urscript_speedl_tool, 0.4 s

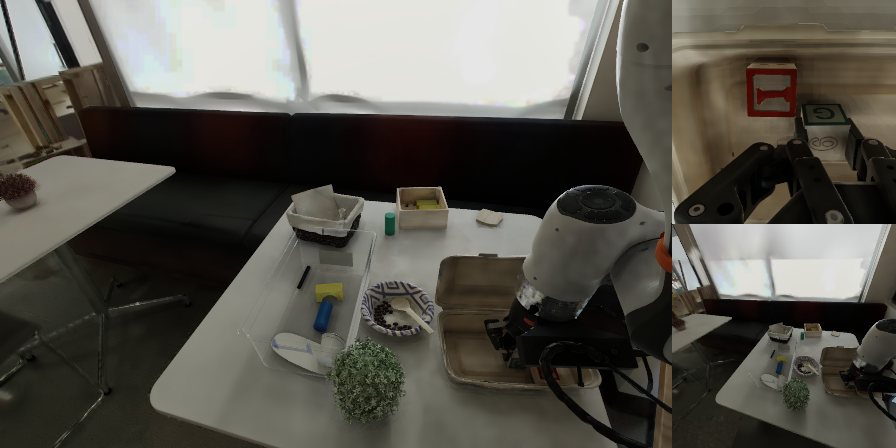R 277 561 384, 1 99 14, -100 0 9, 30. Camera 589, -4 56 83, 100 8 0

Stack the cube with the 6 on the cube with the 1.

speedl(in_tool([-0.001, 0.000, -0.025, 0.02, 0.06, -0.01]), a=5)
rq_move(255)
